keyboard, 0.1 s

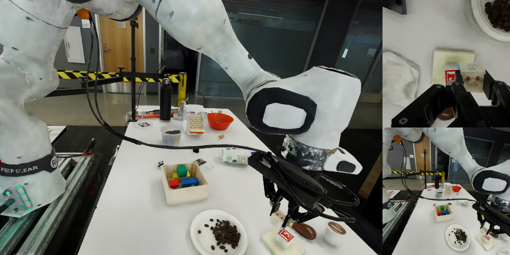R 250 362 326, 0 100 1, -53 0 85, 30. Camera 463, 4 40 91, 100 -9 0

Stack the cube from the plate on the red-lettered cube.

> d3 f2 x30
